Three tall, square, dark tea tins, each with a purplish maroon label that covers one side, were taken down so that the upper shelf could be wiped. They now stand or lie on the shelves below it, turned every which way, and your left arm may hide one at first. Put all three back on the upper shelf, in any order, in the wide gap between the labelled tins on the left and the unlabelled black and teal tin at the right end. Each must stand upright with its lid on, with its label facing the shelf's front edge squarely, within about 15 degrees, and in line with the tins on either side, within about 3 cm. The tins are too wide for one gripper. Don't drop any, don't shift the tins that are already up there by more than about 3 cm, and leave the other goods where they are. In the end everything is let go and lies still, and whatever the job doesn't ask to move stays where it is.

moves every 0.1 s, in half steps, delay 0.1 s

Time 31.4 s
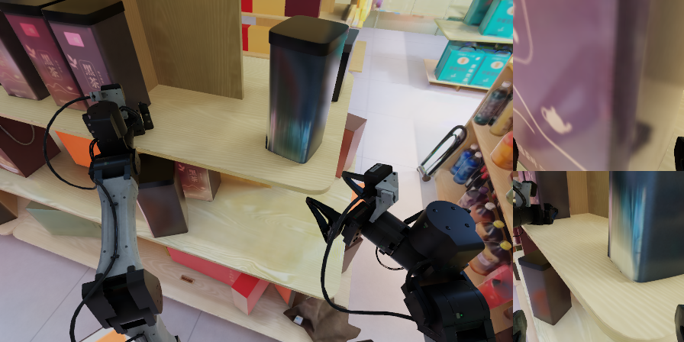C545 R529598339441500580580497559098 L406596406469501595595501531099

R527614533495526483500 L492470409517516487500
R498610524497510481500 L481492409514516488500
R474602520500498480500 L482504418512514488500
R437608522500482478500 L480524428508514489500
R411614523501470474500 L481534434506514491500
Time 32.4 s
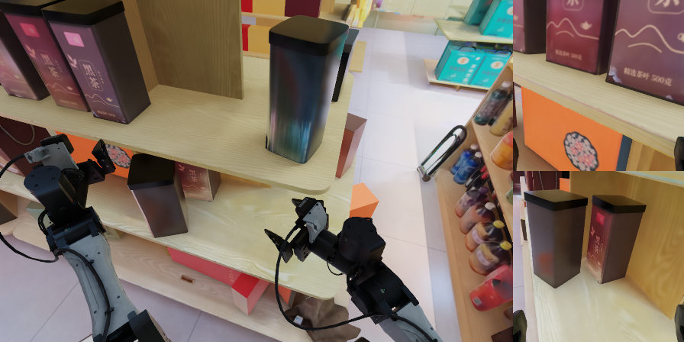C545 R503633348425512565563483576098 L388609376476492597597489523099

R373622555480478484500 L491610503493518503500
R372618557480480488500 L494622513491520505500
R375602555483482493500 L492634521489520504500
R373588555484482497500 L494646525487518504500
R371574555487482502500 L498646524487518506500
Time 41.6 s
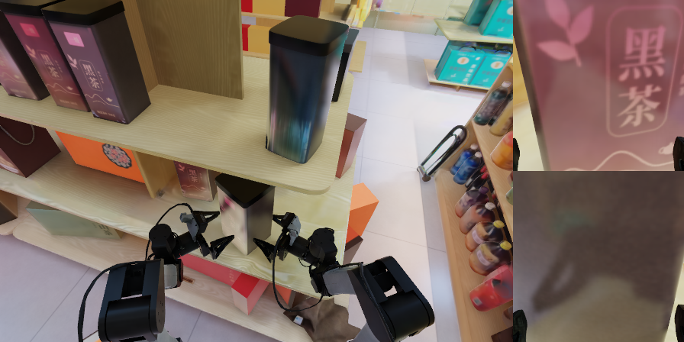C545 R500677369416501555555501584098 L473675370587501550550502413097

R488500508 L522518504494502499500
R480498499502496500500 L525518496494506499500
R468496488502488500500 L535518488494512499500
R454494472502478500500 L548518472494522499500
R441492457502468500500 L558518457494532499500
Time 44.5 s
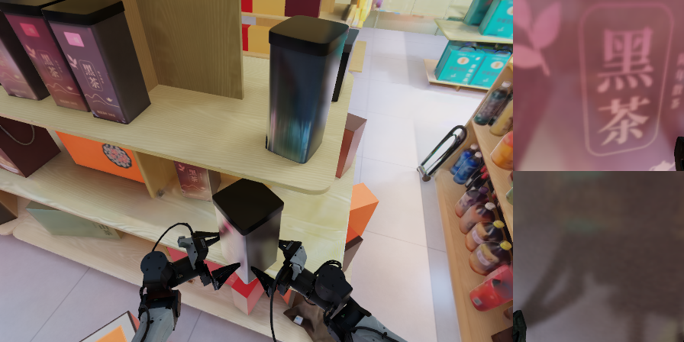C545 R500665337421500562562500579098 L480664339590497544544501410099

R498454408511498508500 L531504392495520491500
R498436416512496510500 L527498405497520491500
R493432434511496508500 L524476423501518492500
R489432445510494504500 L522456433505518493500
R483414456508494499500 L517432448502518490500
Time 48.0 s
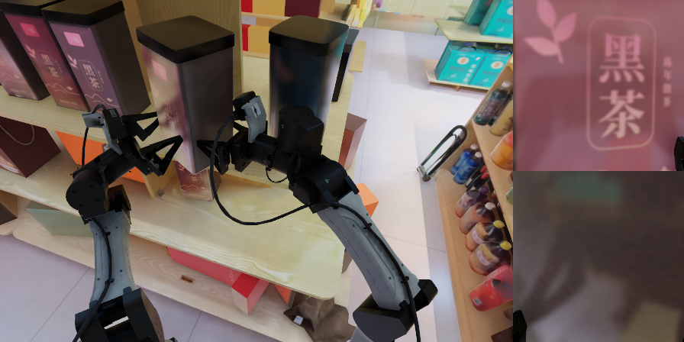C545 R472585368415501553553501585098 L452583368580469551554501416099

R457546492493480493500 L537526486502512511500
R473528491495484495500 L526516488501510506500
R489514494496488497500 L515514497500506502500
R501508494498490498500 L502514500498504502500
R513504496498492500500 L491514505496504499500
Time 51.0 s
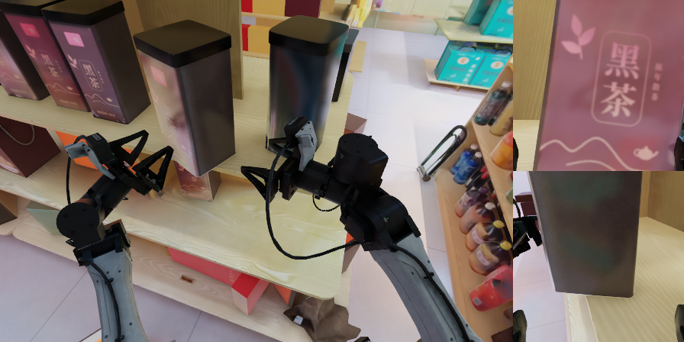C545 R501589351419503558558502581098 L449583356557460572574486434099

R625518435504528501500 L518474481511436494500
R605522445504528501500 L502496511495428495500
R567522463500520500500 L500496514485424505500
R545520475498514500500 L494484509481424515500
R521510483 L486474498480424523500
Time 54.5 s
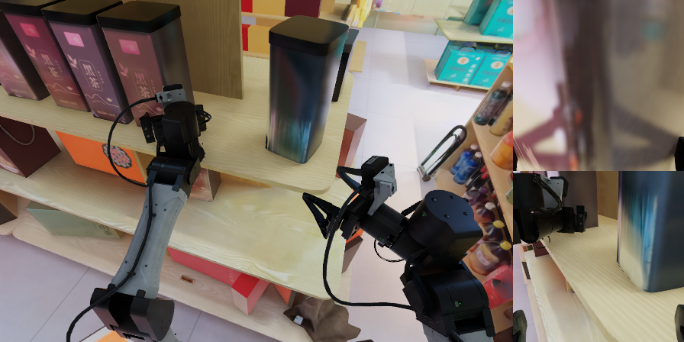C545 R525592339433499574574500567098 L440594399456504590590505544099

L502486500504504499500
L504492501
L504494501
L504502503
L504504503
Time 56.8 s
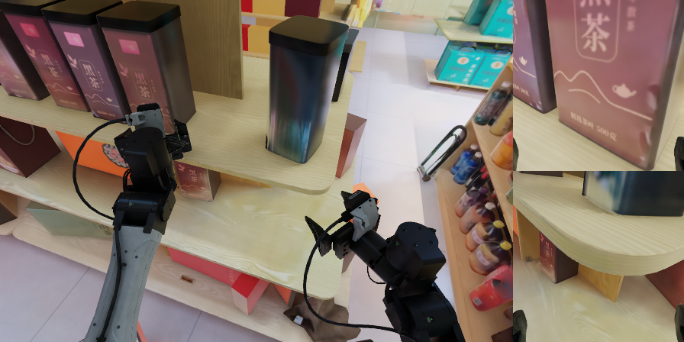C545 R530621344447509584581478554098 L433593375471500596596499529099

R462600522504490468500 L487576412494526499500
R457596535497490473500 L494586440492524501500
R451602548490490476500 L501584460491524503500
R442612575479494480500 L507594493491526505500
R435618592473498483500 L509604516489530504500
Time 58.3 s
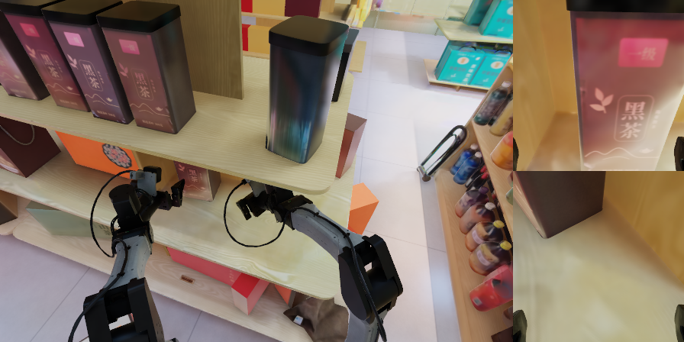C545 R487677402449557564575493566098 L428656398528515595596497472099

R425528617496516510500 L523608563505550497500
R431524602498514510500 L526588561511550498500
R451514573501512508500 L528566548514548500500
R462506552503508507500 L530552538514546500500
R476496530503506505500 L520526524516534503500
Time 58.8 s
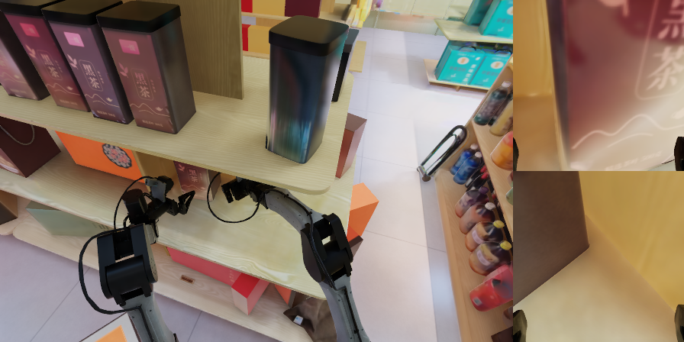C545 R475686422452559565580500559098 L431682413554513583584493446099

R482490519506502503500 L511510518513524504500
R486490512 L505498507510514504500
R486492510 L502492502510508504500
R488492510 L500490500508504503500
R488492510 L498494502
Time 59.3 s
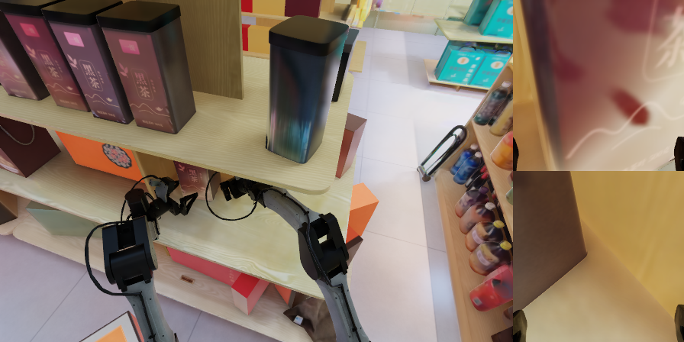C545 R474686424453559566581500558098 L433685416564508576576497436099

R490494508 L498496502
R493496505 L495496503
R497498504 L495496503
L496496501
hold
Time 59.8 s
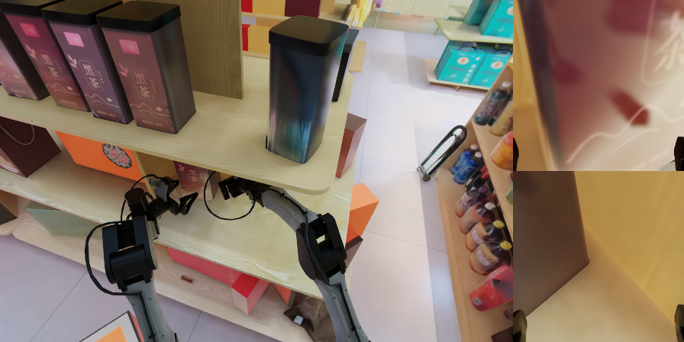C545 R473686425452557567581500558098 L433684416565508576576498435099

hold
hold
hold
R487500502 L511500494
R477500502500496500500 L520500489
R459500491498492502500 L546502480498508498500
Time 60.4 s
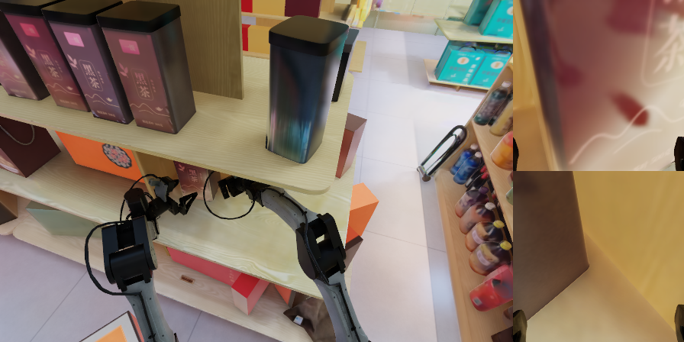C545 R471684426452556567581499558098 L433684416565507576576500435099

R447500479495488503500 L570506470496518497500
R428486459496480511500 L601498455497538495500
R410474446497472518500 L628486441499554496500
R435478440495482515500 L617484435501548496500
R456482436496490513500 L614484427500546498500
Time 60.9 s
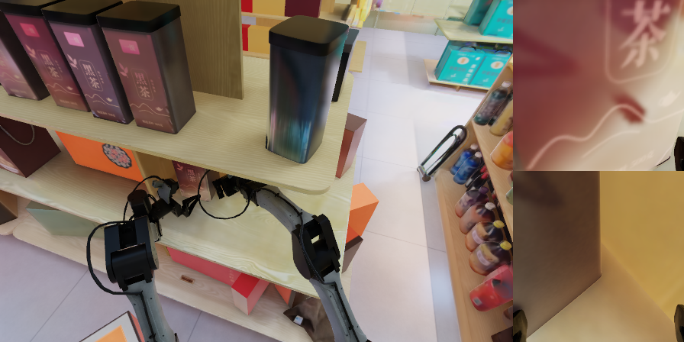C545 R467685426451556567580499560098 L436685415566507575575500434099

R484482408493500515500 L631486401498550498500
R507480381494508513500 L649484378498556498500
R524474364498514512500 L658484365498560498500
R532468363502516514500 L656484361500562498500
R532466363507516517500 L653482356502562498500
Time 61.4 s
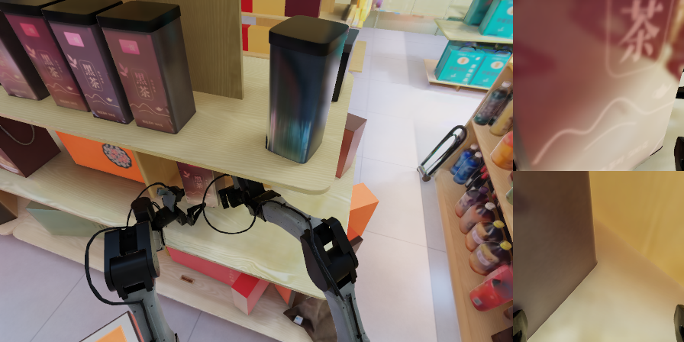C545 R478686412461555574588500547097 L445686403570509571571499430099

R536466366511516520500 L649482354503562496500
R537466368515514521500 L646482351503562496500
R539466371517514519500 L644480349503562496500
R542466373519512520500 L639480346503562496500
R544468376521510520500 L635480343505562497500
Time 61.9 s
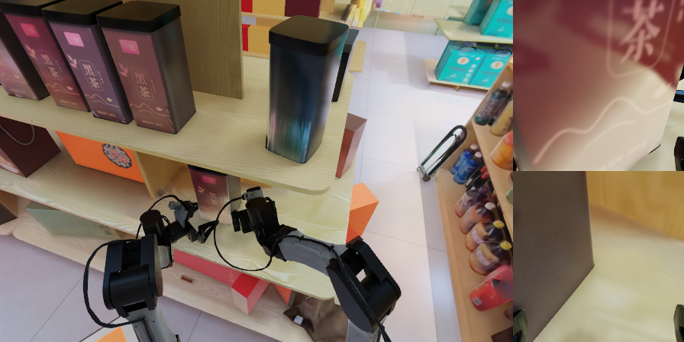C545 R491685392473546585595499531097 L457686387577510563564497423099

R546470376523508518500 L632480338505564495500
R548474378526506517500 L628480336505564495500
R549474381528504515500 L624480335505566495500
R553480383528504513500 L621480332505566493500
R549484395525500510500 L612482335505566493500
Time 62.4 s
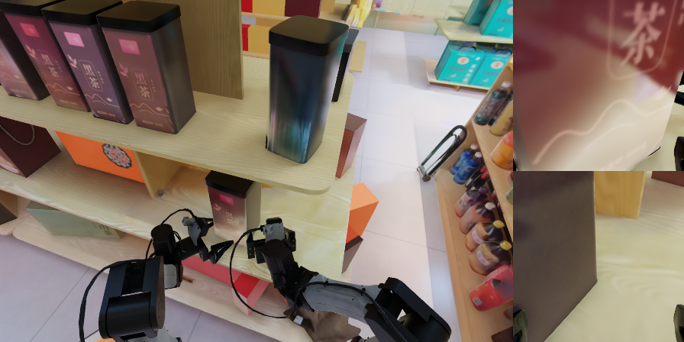C545 R505683369482528594598499519097 L472685369585510552553496415099

R543488404523498510500 L603484339503564492500
R527488428517494509500 L586484359503560494500
R514492444513490506500 L570486376503554494500
R511500470506494501500 L544488424503534496500
R517510485501500496500 L523494463502514498500
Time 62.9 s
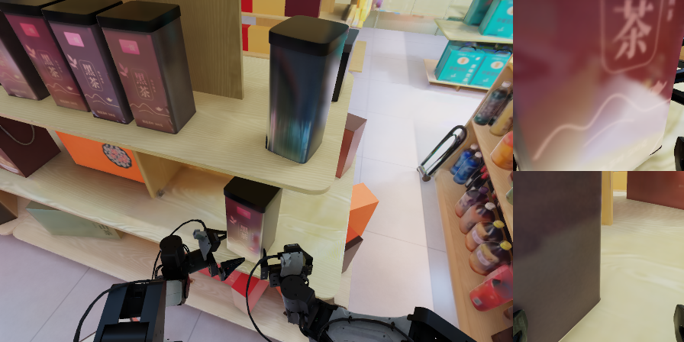C545 R514681354486514598599500514097 L481684357590510542543497410099

R526512490499502496500 L501494492502506498500
R538514490499504494500 L483496515504500501500
R522518492499486496500 L485494516502494500500
R499528494497466495500 L487494514500488500500
R484530497499446496500 L495494503498482500500
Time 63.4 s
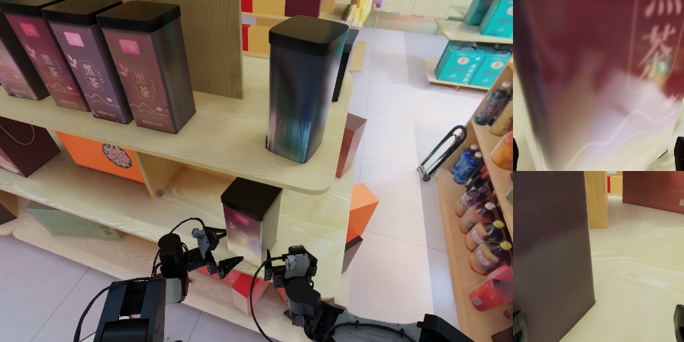C545 R517680354484513598599501516097 L480683358590509542543499410099

R472526495500432498500 L494490501500476500500
R469524491502426498500 L495490495498474498500
R464522486502422498500 L496494489496472497500
R463524481501420496500 L500500488493474495500
R462526475501420494500 L500498488493474495500
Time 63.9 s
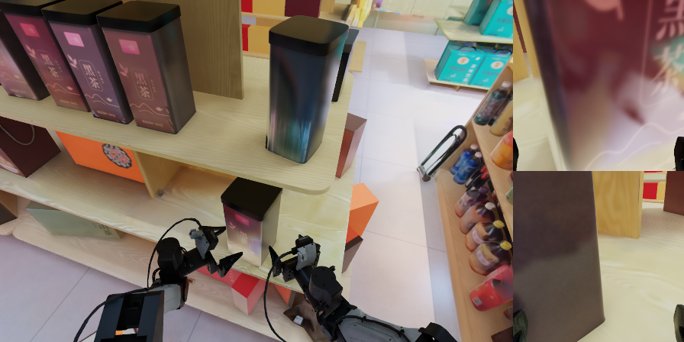C545 R517680359457508590590504543097 L478680359584508554554504416099

R462518473503420496500 L498502489493474493500
R464504473504420501500 L498502489493474493500
R467490480506422503500 L498506489493476493500
R471480483508424503500 L498504489493478491500
R474480483508430503500 L498504487495482491500
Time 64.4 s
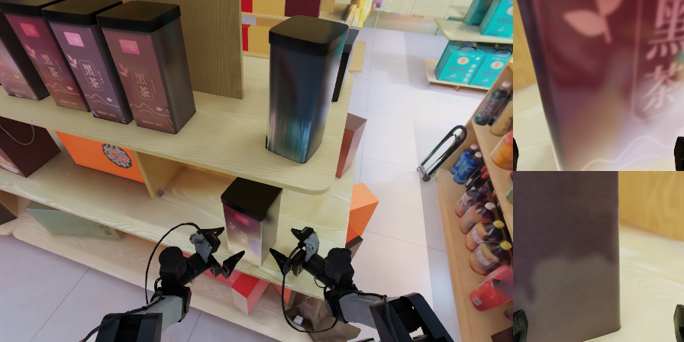C545 R514682362426507567567505574097 L478678358577505564564504423099

R478478486509434506500 L500506486493484491500
R480478486509440506500 L501506484493486493500
R484484487506448503500 L501506484495488493500
R490488486504462503500 L501508484495490495500
R496492489504474503500 L503514484493494495500
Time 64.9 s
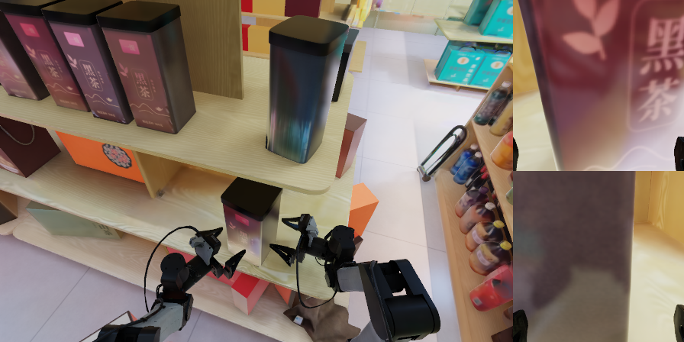C545 R510677365407501537537501593097 L478676357571502570570504429099

R500498488500482502500 L502512486493496495500
R502500488498490500500 L502518486491498494500
R504498487498494500500 L504516487492498497500
R506498489 L504518487492498497500
R506498489 L504518487492498497500
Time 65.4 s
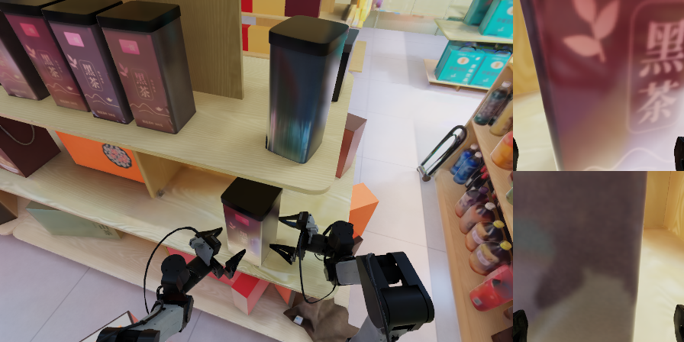C545 R509677365405500532532501595097 L478676357571502571571503429099

R506498489 L502512490492498497500
R506498491 L499504494
R504496490
R501496492 L500506498
R501498494 L500506498
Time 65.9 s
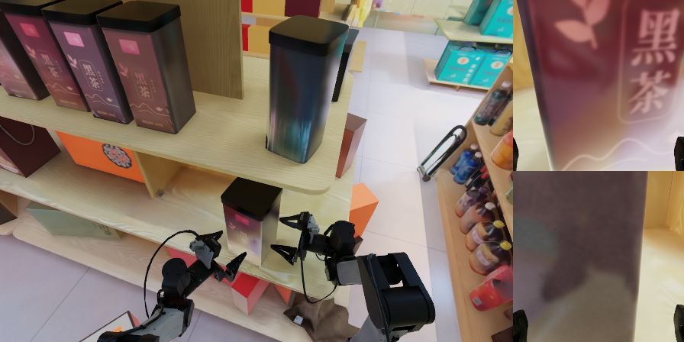C545 R510676364405500531531501595097 L478677355570502572572500430099

R501504496 L502502500
R501506496
R500506498
R500504498
hold
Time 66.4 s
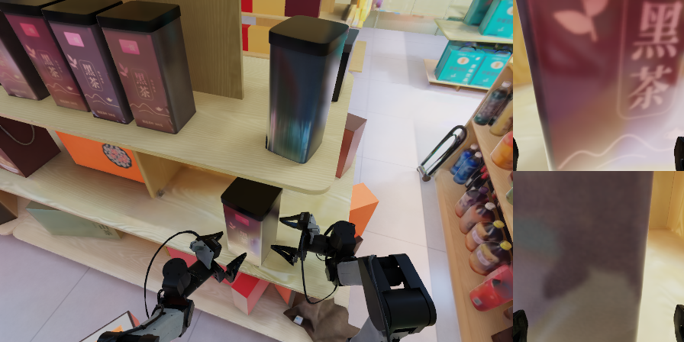C545 R510676364405500530530501595097 L479678355570503571571500430099

hold
hold
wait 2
R485500495500498500500 L510498500502498500500
R469500491500496500500 L520498500502496500500
R465500490 L522498502
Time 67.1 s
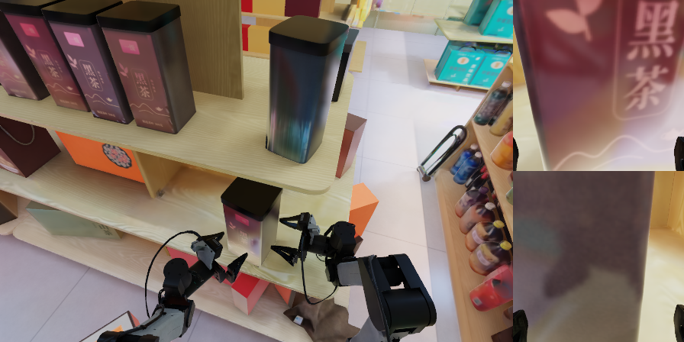C545 R509677363404500530530501596097 L481678355571503571571500429099

R465500490 L517498509502494500500
R476500498 L508498512502494500500
R484500501 L506498511502494500500
R479500490500496500500 L513494504502502500500
R474500477500488500500 L521490498504508501500
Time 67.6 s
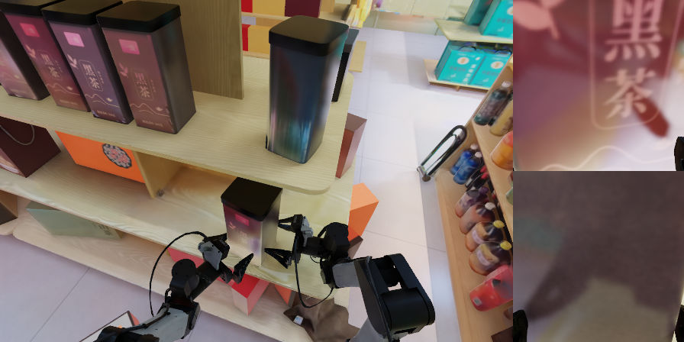C545 R504677361404500528528501596097 L483679355569504572572500431099

R464500459500478500500 L535486486504520499500
R455500441500468500500 L549484474504530499500
R454496439502466500500 L551476474508532499500
R456492439504466501500 L553468473513534498500
R455466443510466502500 L553438475517534497500
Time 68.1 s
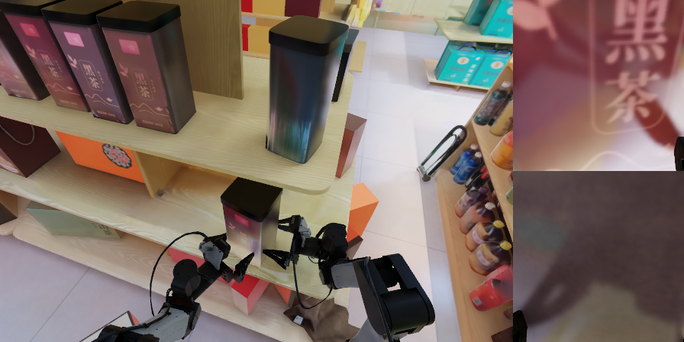C545 R503677361404500527527501596098 L484679355568504573573500432099

R455438445516466503500 L553408475523534498500
R455428445516466503500 L551398474523534498500
R452420447518464503500 L551394474523532496500
R452430449520464503500 L549406474525532496500
R452446447520464503500 L549420474525532498500
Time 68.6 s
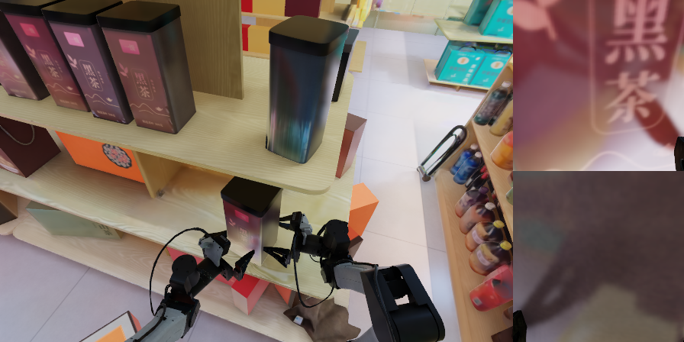C545 R504672360404501528528503596098 L484674355569505573573498431099

R452458447518464503500 L549432474523532498500
R452462447516464503500 L549436474521532498500
R452462447516464503500 L549436474521532498500
R452462447516464503500 L549436474521532498500
R452462447516464503500 L549436474521532498500
R452462447516464503500 L549436474521532498500
R451466453514476502500 L540446466519534497500
R450470459514490502500 L533454461515538497500
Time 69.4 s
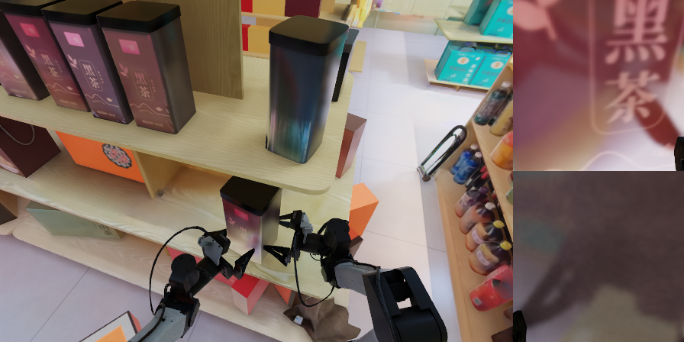C545 R504671360404501528528502596098 L484673355569504573573498431099

R452460439514504502500 L526452433515548497500
R457456423512514502500 L524454407515558497500
R462450406511520504500 L522454384515562497500
R466450403511524506500 L518460373515562497500
R474458402509524508500 L518470371511558498500
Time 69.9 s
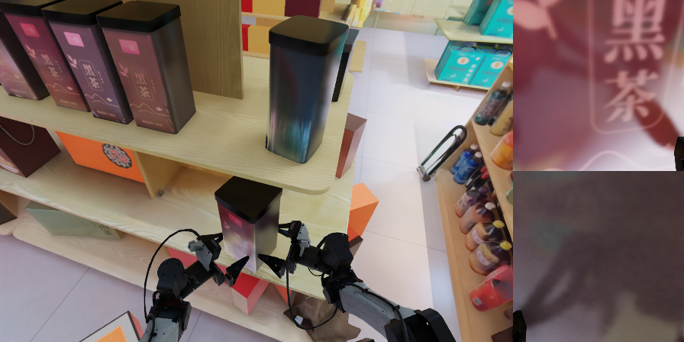C545 R501666347410501543543501590098 L481669346578500562562499422099

R482460407509526508500 L520476376509556497500
R489460415508524510500 L520474384509550497500
R495456424508522510500 L521476392507546497500
R498450431506518511500 L523468401508540499500
R499442435506514511500 L522462408508536499500
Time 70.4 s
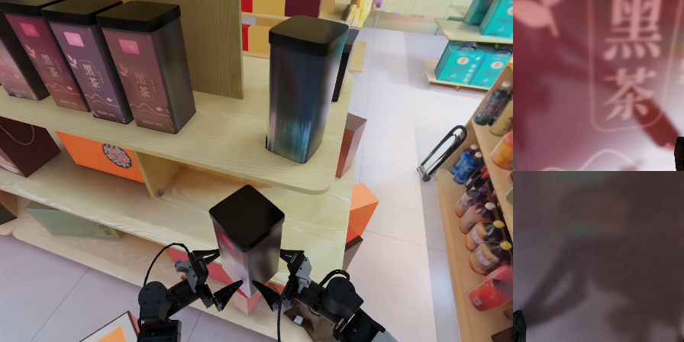C545 R500661328418497557557499582098 L480664330586493550550500413099

R499444447503510509500 L522452419510534500500
R498444455503506505500 L523442427511530498500
R492432464502504500500 L521424441507526497500
R487420469501502496500 L520406447505526495500
R478388474 L516362454511522494500
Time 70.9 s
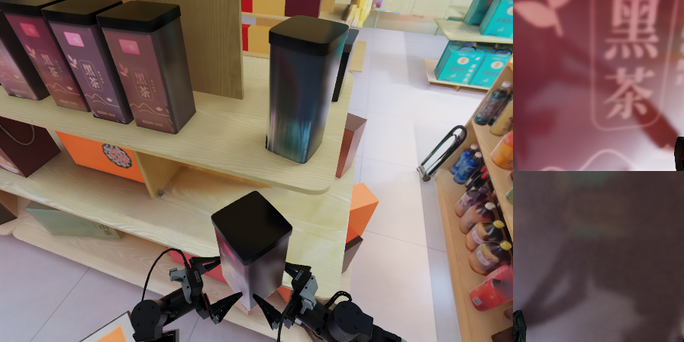C545 R501653320422497563563500578098 L481656323590488543543499410099

R471368479505496497500 L513334462511520494500
R458360487505492497500 L508324465513516496500
R447364489505486495500 L504322464515514497500
R435370491503480492500 L501328462514510498500
R424376493504476490500 L499332461512508502500
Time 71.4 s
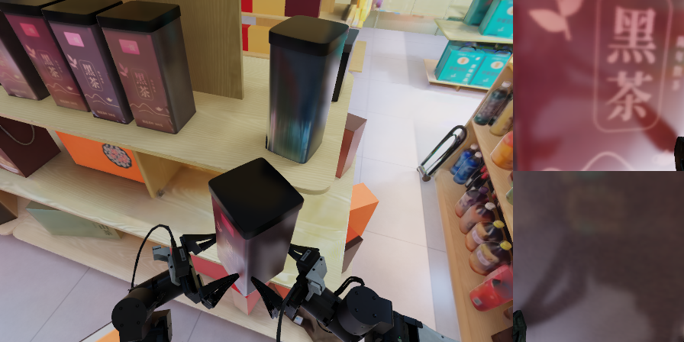C545 R500624319424495565565500576098 L480625322589479540541500409099

R414382495502472490500 L497334459513504504500
R403388497502466488500 L498334455515502505500
R396396502500464488500 L498338453517498505500
R391402505500462488500 L498342451517496507500
R390424511498462489500 L502362454519496509500
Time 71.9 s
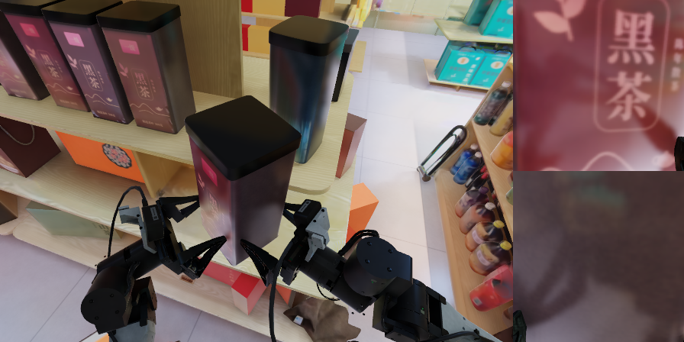C545 R496597322421494561561500579098 L476597324587475544545501411099

R391442518498464489500 L506380454519496509500
R390472527496466487500 L506408468518498511500
R388488537494468487500 L506424477520500514500
R381502564492470486500 L501438508522504514500
R375510588492470486500 L494444532526508517500
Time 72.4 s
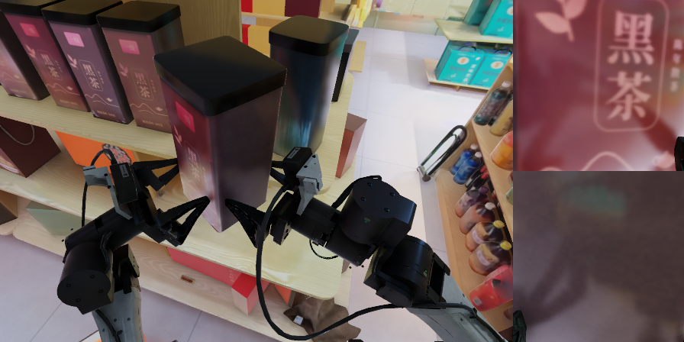C545 R489579329417493556556499583098 L469579330583473548551502414099

R369522609492470486500 L490458557529508517500
R370534617492472488500 L490468567527510519500
R375542608492472490500 L499478563527510519500
R384544595493472493500 L509478554531510520500
R396542573495472493500 L521478532531510518500
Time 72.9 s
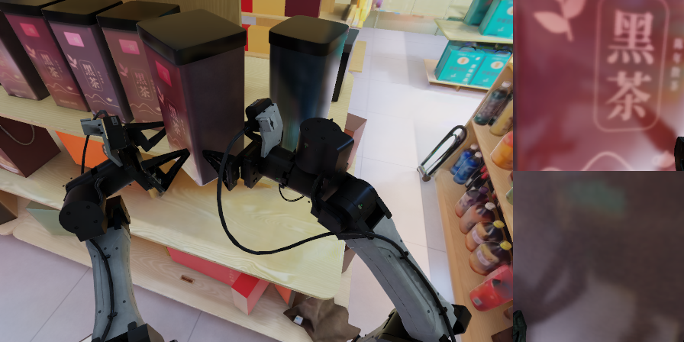C545 R476579358418499557557499582098 L457579359583473548550498413099

R399546557495472493500 L530474513535510520500
R410548529495472495500 L543472489533510518500
R417548510495472495500 L547472474531512518500
R425548489497472495500 L555474453533512518500
R428546479498472498500 L557476441533512518500
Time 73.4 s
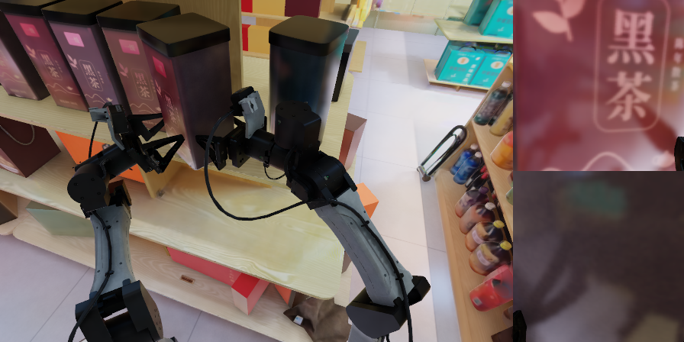C545 R472583370418502557557500582098 L452584371583473549550497413099

R432556480497474495500 L556488445527512519500
R434568482491476492500 L553504452519512518500
R443562492491480492500 L543510465512510514500
R454548494493482495500 L533506471508508510500
R471530493494484497500 L522500477507504505500
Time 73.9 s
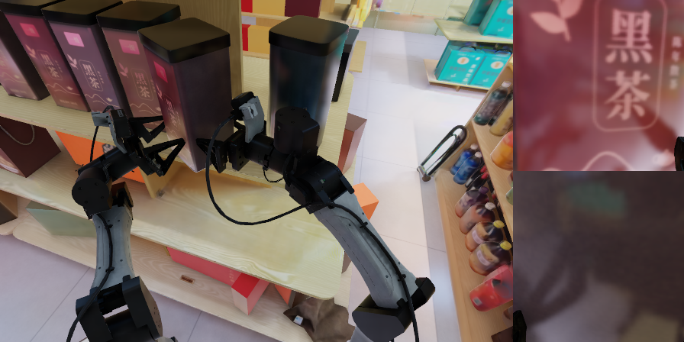C545 R472585370418501557557500582098 L452586371583473548550498413099

R487514494496488497500 L510498488504502501500
R499508494498490498500 L497500491502500500500
R513502494500492500500 L485500493
R525500482500494500500 L472500487500494500500
R541500477500498500500 L460500487498486498500
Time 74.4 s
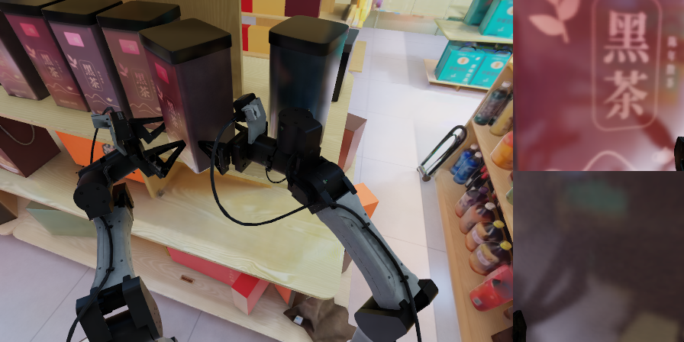C545 R473586369416502554554500584098 L453586370584472547549501413099

R557492451 L448500483498480498500
R570486427 L446498474500478500500
R549484440 L461498479500484500500
R522486465 L475500490500490498500
R499502496 L489504496
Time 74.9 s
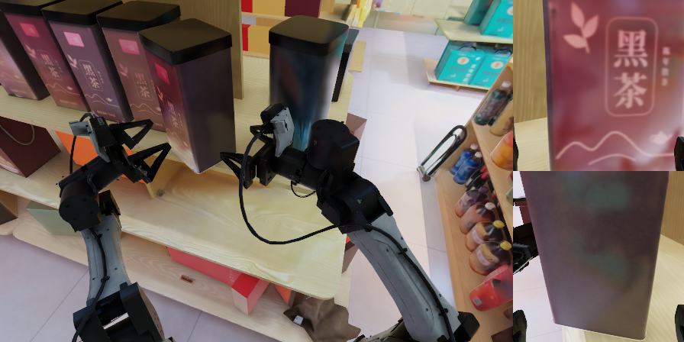C545 R485584359416500555555500584098 L445586366578472555558500418099

R488518512 L488504500
R488516512 L488502498
R490514512 L488500498
R490512512 L492500497
R492510509 L496498497
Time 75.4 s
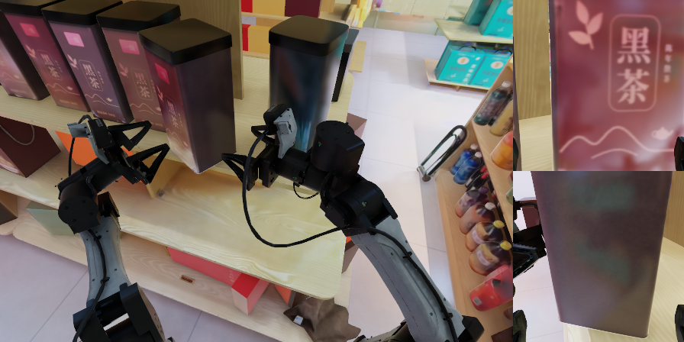C545 R485585359416501554554500584098 L444586366577472557559499419099

R495504505 L496498497
hold
hold
R500496498
hold
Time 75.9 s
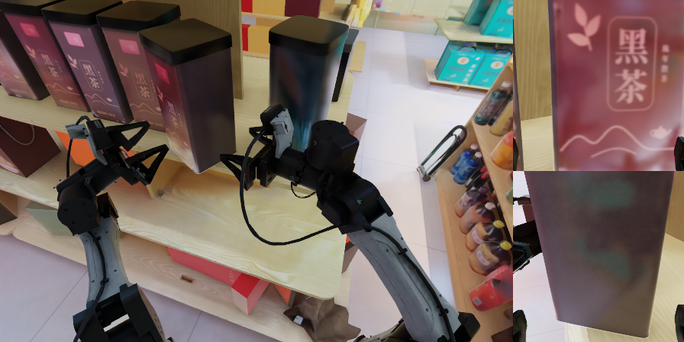C545 R485586360416502554554500584098 L443586366577471557559500420099

R500496498
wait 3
R518498481 L504496499507492505466
R533500461 L507492495516482511466
R575504442500504500500 L515490486522470514483
R612500426502508500500 L523484476527462519500
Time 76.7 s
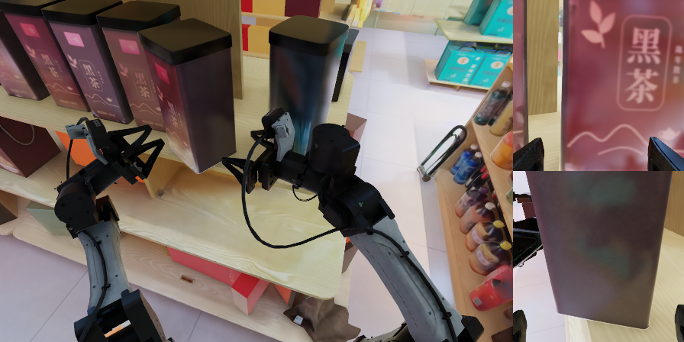C545 R488589357416504554555501584098 L442587366572472563565494424066

R640504421504516503500 L526488470524456525500
R646512420504520503500 L528494470520452526500
R628524431502524500500 L527506474510462524500
R604526439500524500500 L524510478504472521500
R568526459500518500500 L521508498505484517500
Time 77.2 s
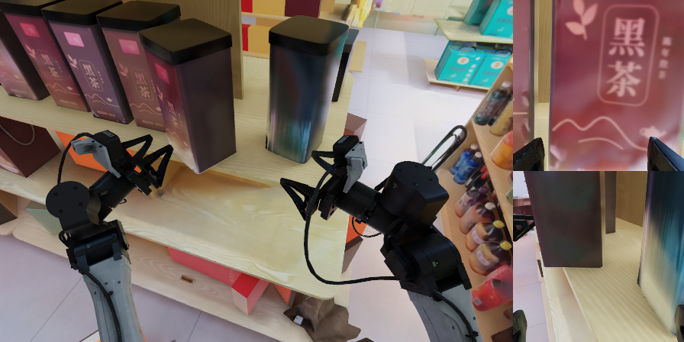C545 R519590343428500570570500572098 L447589360555478581581493442066

R547522474498514500500 L520500512508492514500
R521514483498506500500 L523496520508496512500
R507514495 L526494523505498509500
R500514498 L533492522502492511500
R501510496 L535486518502486511500
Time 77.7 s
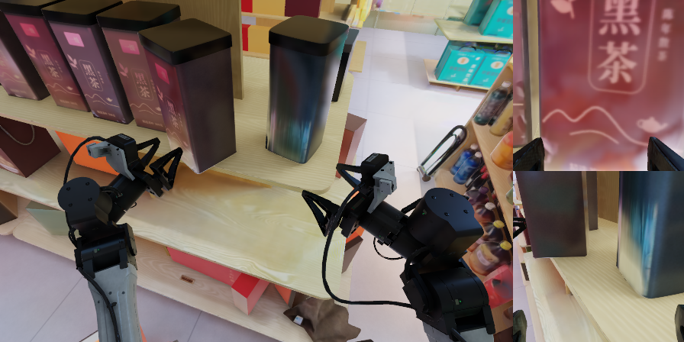C545 R525591339433499574574499567098 L450592363552482583584493446066

R503508496 L544478518503474515500
R503506494 L548472518501466518500
R501506496 L542470517503464519500
R499504496 L525468519507462519500
L519476532502470514500
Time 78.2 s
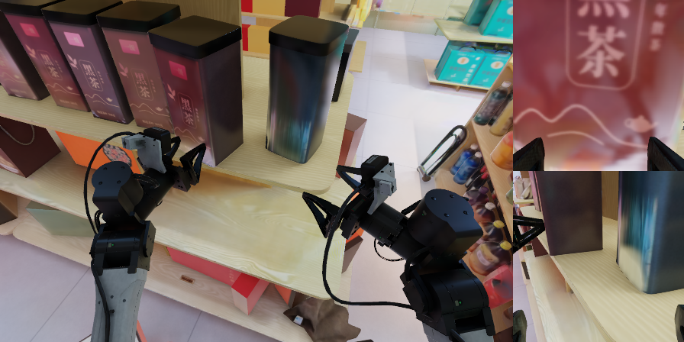C545 R525592339433500574574499567098 L461591366541489591591496459066

L521486540496480513500
L527486545494488511500
L534490547492494511500
L533494546494498511500
L530490540498500510500
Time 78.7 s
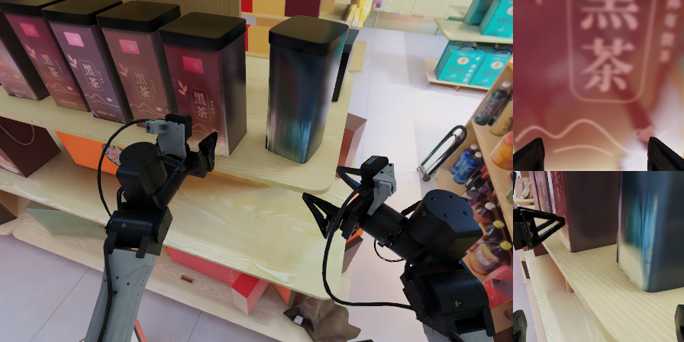C545 R525592339433500574574500567098 L466590373533496594594498467066

L526492537501502508500
L528492535501504506500
L527494529501504506500
L526494523501506506500
L522492512503506505500
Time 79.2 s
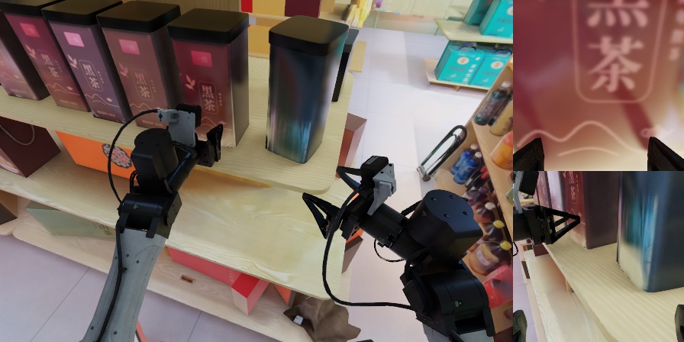C545 R525592339433500574574500567098 L468591381531499595595498469066

L521488506503506505500
L522488502503506505500
L520488501505508505500
L520488501505508505500
L520488501503508505500
